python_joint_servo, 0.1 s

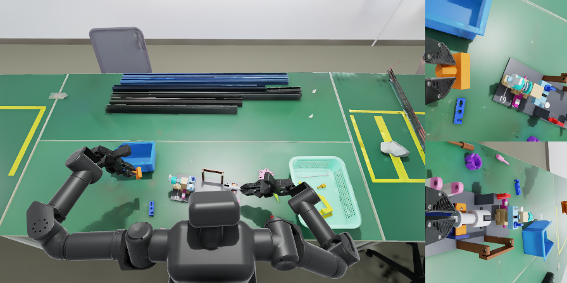R joints 14 -54 5 -115 -23 11 58, 346 -154 137, 13 85 -52, 99 -16 -1, 10. L joints 113 88 111 -110 29 26 -69, 388 399 233, 11 -40 -91, -97 -26 0, 20. Camera -161 -12 1384, 54 1 -84, 1 -100 -1
right.servo_j([0.246, -0.943, 0.082, -2.015, -0.398, 0.192, 1.020])
right.gripper.move(0.010)
left.servo_j([1.973, 1.530, 1.929, -1.915, 0.506, 0.446, -1.199])
left.gripper.move(0.020)

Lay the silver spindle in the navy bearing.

right.servo_j([0.248, -0.935, 0.084, -2.003, -0.395, 0.167, 1.020])
right.gripper.move(0.000)
left.gripper.move(0.000)
